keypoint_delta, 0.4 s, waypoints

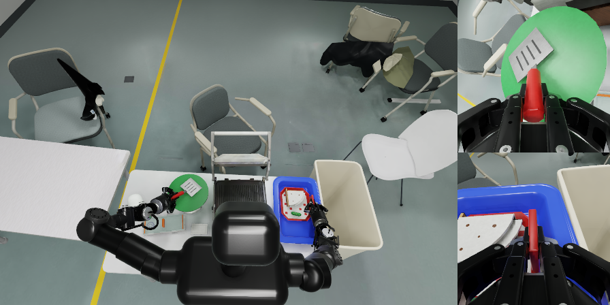R 512 1346 558, 3 43 90, 100 6 -7, 11. L -244 1220 530, 35 70 62, 20 59 -78, 21. Camera 1423, 2 84 55, 100 -2 0

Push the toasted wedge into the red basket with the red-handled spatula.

R500499501512501498490500500 L499510499496488518504513485
